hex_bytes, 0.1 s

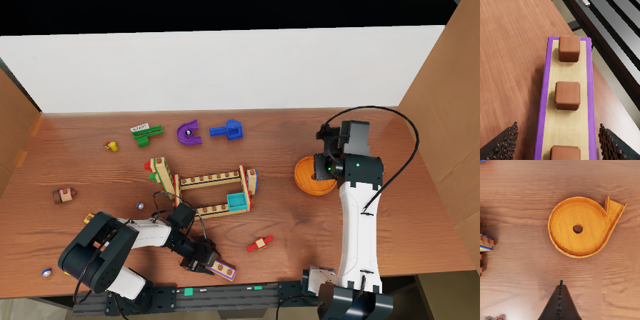R 235 665 442, 0 80 59, 99 -8 11, 0. L -83 944 245, 72 62 -30, -40 2 -92, 57. Camera 964, 0 83 56, 100 0 0

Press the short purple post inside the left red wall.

8078008057FE816801FFF7FD7FE7F98008008007AE
